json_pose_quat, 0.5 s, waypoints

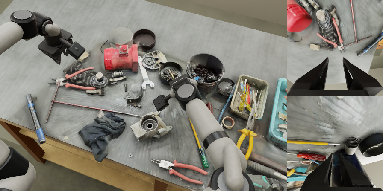R 554 -154 48, 32 -17 -93, 71 70 11, 18. L 505 304 137, -1 0 -100, -98 18 1, 41. Camera 4 -191 947, 48 18 -86, 35 -94 0
{"right": {"position": [0.554, -0.154, 0.048], "rotation": [0.182, 0.390, 0.903, -0.015], "gripper": 0.018}, "left": {"position": [0.505, 0.304, 0.137], "rotation": [0.003, 0.641, -0.768, -0.002], "gripper": 0.041}}

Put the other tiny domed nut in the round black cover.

{"right": {"position": [0.558, -0.159, 0.010], "rotation": [0.188, 0.385, 0.903, -0.022], "gripper": 0.019}, "left": {"gripper": 0.042}}
